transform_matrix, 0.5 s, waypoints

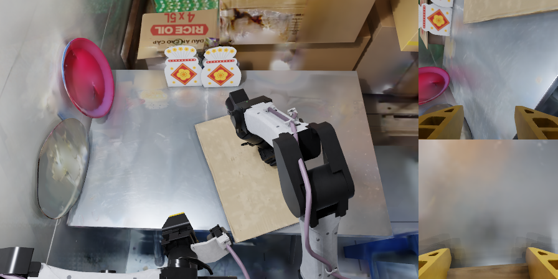R 383 -190 17, 15 -56 -81, -96 -28 1, 61. L 140 55 116, 83 6 -56, -53 -28 -80, 41. Camera -12 -27 825, 46 4 -89, 1 -100 -4
right matrix: 0.231 -0.961 0.153 0.383 -0.779 -0.277 -0.562 -0.190 0.583 0.011 -0.813 0.017; gripper: 0.061
left matrix: 0.203 -0.527 0.826 0.140 -0.958 -0.282 0.056 0.055 0.203 -0.802 -0.562 0.116; gripper: 0.041

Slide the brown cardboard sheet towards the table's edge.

right matrix: 0.222 -0.968 0.115 0.345 -0.834 -0.250 -0.491 -0.128 0.504 0.014 -0.863 0.011
left matrix: -0.090 -0.394 0.915 0.101 -0.983 -0.115 -0.146 0.015 0.162 -0.912 -0.377 0.084; gripper: 0.044
